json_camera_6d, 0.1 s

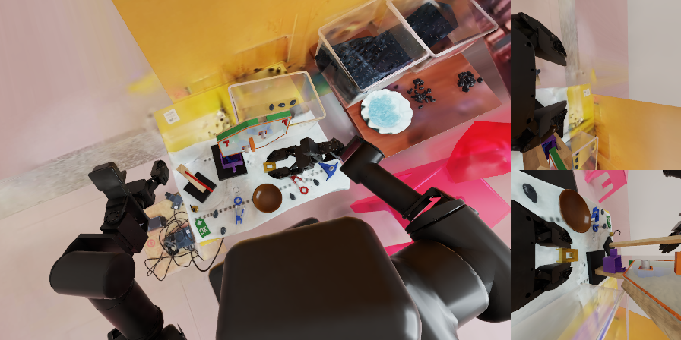R 55 -11 916, -86 23 45, -12 -96 27, 33. L -326 -15 696, -24 -59 77, 95 -29 7, 82. Camera 900, 1 -27 -96
{"right": {"position": [0.055, -0.011, 0.916], "rotation": [-0.490, -0.176, -0.854, -0.121, -0.956, 0.267], "gripper": 0.033}, "left": {"position": [-0.326, -0.015, 0.696], "rotation": [-0.185, -0.755, -0.629, 0.953, -0.295, 0.073], "gripper": 0.082}}

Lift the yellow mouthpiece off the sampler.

{"right": {"position": [0.055, -0.011, 0.919], "rotation": [-0.490, -0.177, -0.854, -0.121, -0.956, 0.267], "gripper": 0.027}, "left": {"position": [-0.326, -0.015, 0.696], "rotation": [-0.185, -0.755, -0.629, 0.953, -0.295, 0.073], "gripper": 0.082}}
